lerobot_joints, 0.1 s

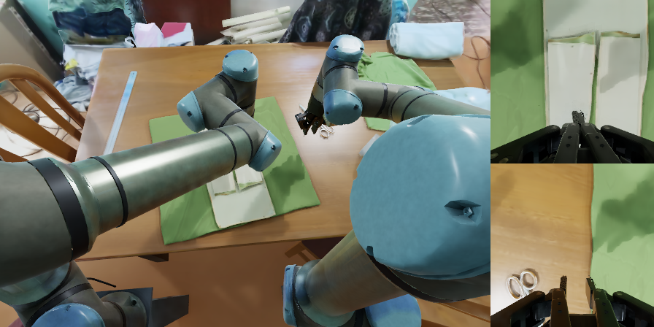R joints 78 -79 115 -126 -91 -22, 512 -282 86, 0 0 -100, -18 98 0, 27. L joints 41 -70 103 -124 -90 -58, 474 -43 85, 0 0 -100, -17 99 0, 0. Camera 63 -6 749, 45 -7 -89, -8 -100 3
{"right_j1.pos": 78.0, "right_j2.pos": -79.2, "right_j3.pos": 115.0, "right_j4.pos": -126.3, "right_j5.pos": -90.6, "right_j6.pos": -22.1, "right_grip.pos": 31, "left_j1.pos": 41.0, "left_j2.pos": -70.2, "left_j3.pos": 103.1, "left_j4.pos": -123.7, "left_j5.pos": -90.4, "left_j6.pos": -58.4, "left_grip.pos": 0}

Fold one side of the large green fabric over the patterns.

{"right_j1.pos": 78.6, "right_j2.pos": -78.8, "right_j3.pos": 115.3, "right_j4.pos": -126.9, "right_j5.pos": -90.6, "right_j6.pos": -21.5, "right_grip.pos": 32, "left_j1.pos": 41.3, "left_j2.pos": -70.9, "left_j3.pos": 104.0, "left_j4.pos": -123.9, "left_j5.pos": -90.4, "left_j6.pos": -58.1, "left_grip.pos": 17}
